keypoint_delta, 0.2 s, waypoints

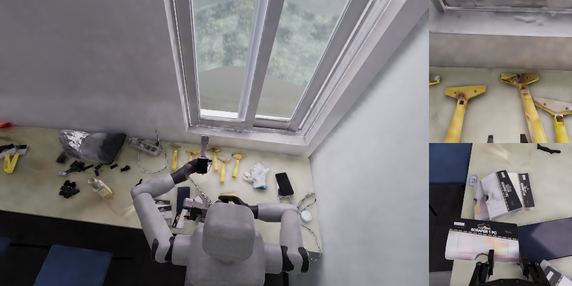R -140 1252 339, -75 65 10, 13 0 99, 37. L -48 1230 657, 2 82 57, 100 0 -4, 41. Camera 1328, 1 84 54, 100 -1 0

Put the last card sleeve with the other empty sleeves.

R495516488501502501498502493 L533508487504500500495501500
